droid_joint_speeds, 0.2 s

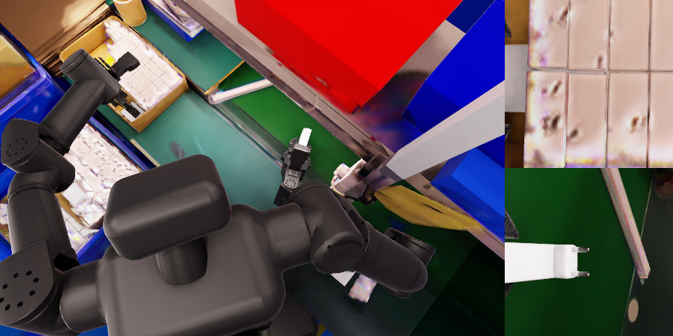R joints 38 -39 21 -121 -43 -11 -63, 292 -354 56, 71 -47 -52, -55 -84 -1, 26. L joints -72 18 -83 -53 16 62 -54, 573 194 58, 4 -7 -100, -84 -54 0, 72. Camera 2 -98 1056, 24 -7 -97, -26 -97 0

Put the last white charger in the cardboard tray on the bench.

[-0.37, 0.37, 0.30, 0.02, 0.37, -0.01, 0.00, 0.87, -0.31, 0.25, 0.04, -0.57, 0.14, 0.42, -0.29, 0.33]
